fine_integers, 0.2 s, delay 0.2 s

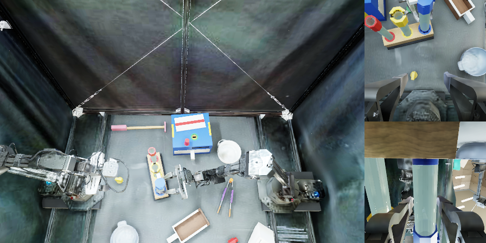R -4 95 116, -24 97 1, -97 -24 -1, 38. L -7 283 268, 0 -41 -91, -100 0 0, 58. Camera -223 13 1228, 44 -1 -90, 1 -100 2
-436,9476,11571,-13793,10635,13860,3779,-719,28267,26815,19918,-19836,4224,5757

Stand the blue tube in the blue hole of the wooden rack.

-369,9937,10232,-14181,11079,13644,0,-717,28264,26826,19893,-19843,4204,5844
